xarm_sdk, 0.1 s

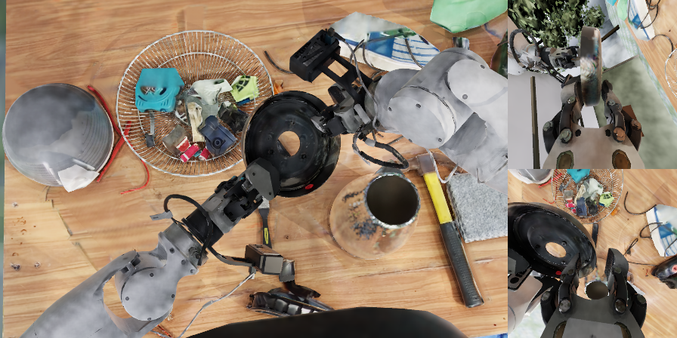R 483 -156 315, 35 36 -86, 62 -78 -8, 45. L 404 -45 305, 59 -81 0, 41 30 -86, 28. Camera 190 1 1056, 28 -4 -96, -14 -99 0
right.set_servo_cartesian([482.5, -155.6, 315.4, -174.9, -30.0, 35.9])
right.set_gripper_position(321)
left.set_servo_cartesian([403.7, -45.2, 305.0, -89.9, 30.3, -143.6])
left.set_gripper_position(200)

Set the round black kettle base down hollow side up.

right.set_servo_cartesian([482.2, -155.0, 313.5, -174.9, -30.0, 36.5])
right.set_gripper_position(4)
left.set_servo_cartesian([403.7, -45.0, 304.8, -89.9, 30.3, -143.6])
left.set_gripper_position(74)
